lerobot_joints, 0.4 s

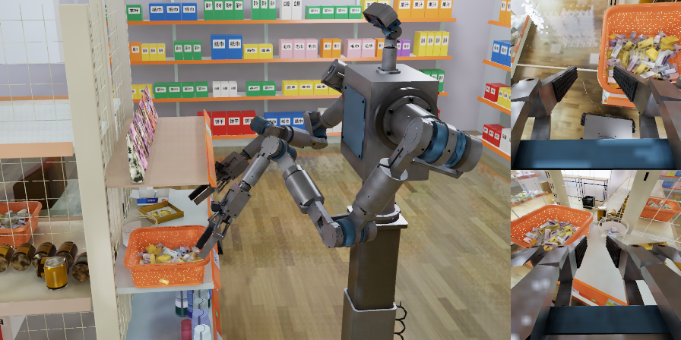R joints 118 -48 -116 -109 42 54 11, 544 -245 146, 78 35 -52, 42 -91 1, 34. L joints -110 -112 151 -91 30 108 -56, 530 99 131, 58 14 -80, 11 -99 -10, 62. Torso joints 267. Base. Camera 522 1513 886, -10 -93 -34, -99 10 0
{"right_j1.pos": 117.9, "right_j2.pos": -48.2, "right_j3.pos": -115.8, "right_j4.pos": -108.8, "right_j5.pos": 42.1, "right_j6.pos": 53.9, "right_j7.pos": 10.6, "right_grip.pos": 36, "left_j1.pos": -109.7, "left_j2.pos": -112.4, "left_j3.pos": 151.3, "left_j4.pos": -90.6, "left_j5.pos": 30.1, "left_j6.pos": 108.2, "left_j7.pos": -56.0, "left_grip.pos": 67, "t1.pos": 267.3, "forward.pos": 0.0, "left.pos": 0.0, "turn_left.pos": 0.0}

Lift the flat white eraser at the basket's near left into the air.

{"right_j1.pos": 117.9, "right_j2.pos": -48.2, "right_j3.pos": -115.8, "right_j4.pos": -108.8, "right_j5.pos": 42.1, "right_j6.pos": 53.9, "right_j7.pos": 10.6, "right_grip.pos": 37, "left_j1.pos": -109.6, "left_j2.pos": -112.4, "left_j3.pos": 151.2, "left_j4.pos": -90.6, "left_j5.pos": 30.1, "left_j6.pos": 108.2, "left_j7.pos": -56.0, "left_grip.pos": 66, "t1.pos": 267.3, "forward.pos": 0.0, "left.pos": -19.0, "turn_left.pos": 0.0}
